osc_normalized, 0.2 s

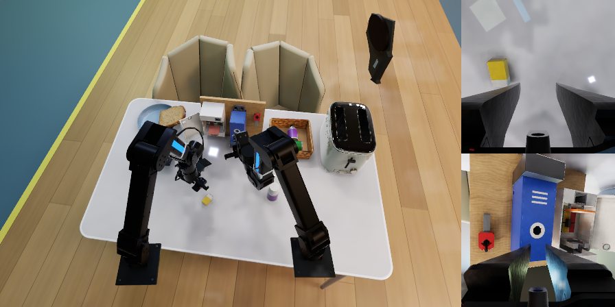R 466 -75 169, 94 20 -27, -23 97 -8, 19. L 312 130 71, -2 -1 -100, 70 72 -2, 43. Camera -191 -28 1101, 54 0 -84, -4 -100 -3

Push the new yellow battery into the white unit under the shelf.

[0.000, 0.000, 0.000, 0.000, 0.000, 0.000, 0.53, -0.025, -0.027, 0.000, 0.004, 0.003, 0.025, -0.05]
